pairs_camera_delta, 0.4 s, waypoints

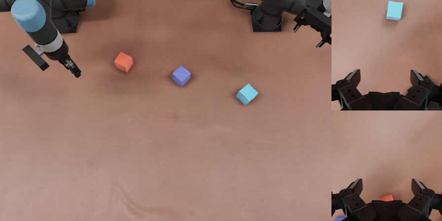R -354 -159 896, 2 34 94, -72 -65 24, 85. L 504 -260 861, 1 33 94, -72 -65 24, 85. Camera 1047, -2 -33 -94

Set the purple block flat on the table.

R: position x=-117 y=-79 z=+10 grip=-1 | L: position x=+0 y=+0 z=+0
